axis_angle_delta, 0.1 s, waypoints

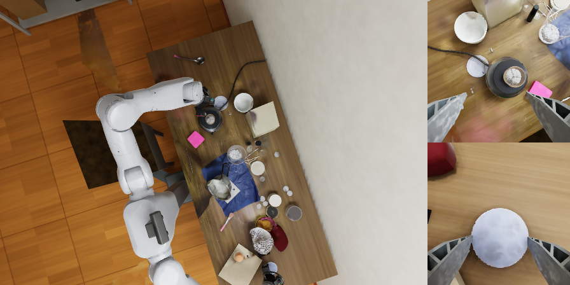R 432 -567 12, 34 5 -94, 16 -99 1, 68. L 361 434 244, 23 -12 -97, -45 -89 0, 81. Camera 324 181 1450, 2 5 -100, 95 -31 0

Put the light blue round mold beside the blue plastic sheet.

right position: -0.2 0.2 3.8; rotation: -0.19 0.48 0.86 0.3; gripper: 5.8
left position: 0.0 0.0 0.0; rotation: -0.26 0.85 -0.46 0.1; gripper: 8.2
